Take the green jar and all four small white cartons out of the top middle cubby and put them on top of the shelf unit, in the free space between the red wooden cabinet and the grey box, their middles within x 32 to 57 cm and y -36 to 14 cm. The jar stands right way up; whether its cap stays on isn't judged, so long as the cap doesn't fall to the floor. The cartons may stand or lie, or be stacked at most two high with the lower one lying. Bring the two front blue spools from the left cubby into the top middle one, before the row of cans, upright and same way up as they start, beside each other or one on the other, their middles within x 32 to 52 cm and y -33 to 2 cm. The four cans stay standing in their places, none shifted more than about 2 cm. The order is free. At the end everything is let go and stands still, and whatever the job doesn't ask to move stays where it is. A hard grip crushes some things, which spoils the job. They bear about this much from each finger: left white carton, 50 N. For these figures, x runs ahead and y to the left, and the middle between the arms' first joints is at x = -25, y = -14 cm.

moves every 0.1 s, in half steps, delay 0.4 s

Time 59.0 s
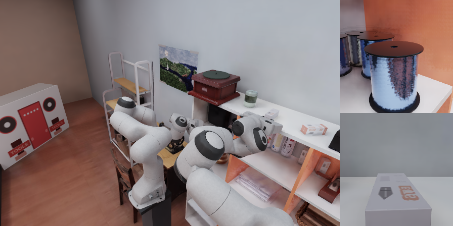C528 R637634478580516558559500419036e524614377 L572697541593534483482499402078e428642510

R495500498
R495500498
R495500498
R496500498
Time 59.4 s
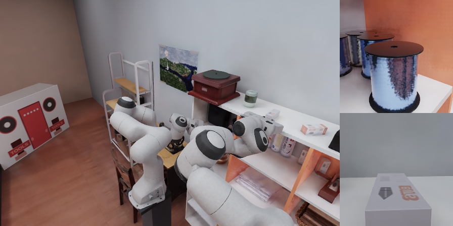C528 R638634477579516559559501419036e524613377 L572697541593534483482499402078e428642510

hold
hold
R503496499
R503496499
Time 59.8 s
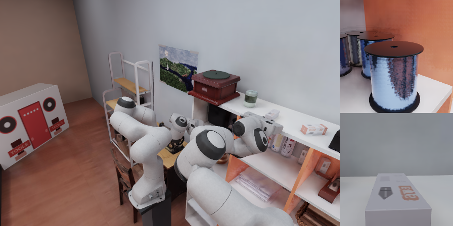C528 R637634477579517559559501420036e524613376 L572697541593534483482499402078e428642510

hold
hold
R501498498500502500519
R500498500500502500519
